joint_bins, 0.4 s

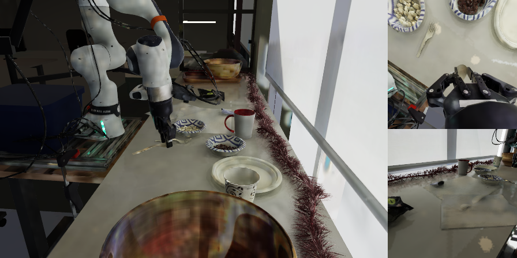R joints -23 -1 -22 -148 15 143 87, 325 -278 82, 6 17 -98, 60 -79 -10, 34. Camera 509 -1140 477, -10 92 -37, 99 10 0

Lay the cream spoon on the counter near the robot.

119 153 125 157 145 126 146 0
